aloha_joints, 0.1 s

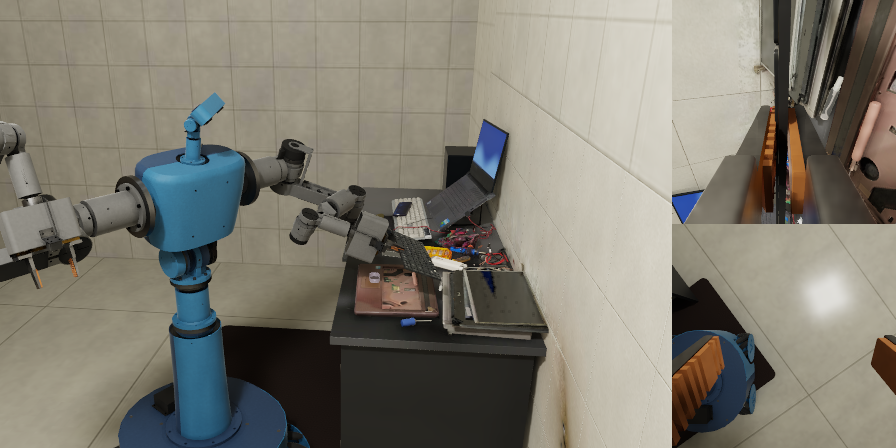R joints -102 0 112 -71 131 29, 263 -492 321, 38 -1 -93, -2 -100 0, 68. L joints 12 55 -115 -6 121 -19, 478 417 156, 65 65 -38, -27 -27 -93, 5. Base. Head 36 52. Camera 1409 -946 834, -62 71 -34, 76 66 0
[0.205, 0.961, -2.009, -0.107, 2.113, -0.336, 0.07, -1.786, 0.008, 1.947, -1.247, 2.283, 0.498, 1.00, 0.000, 0.000, 0.000, 0.621, 0.899]

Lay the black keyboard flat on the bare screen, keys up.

[0.197, 0.958, -2.009, -0.113, 2.110, -0.334, 0.00, -1.786, 0.008, 1.947, -1.247, 2.283, 0.498, 1.00, 0.000, 0.000, 0.000, 0.619, 0.899]
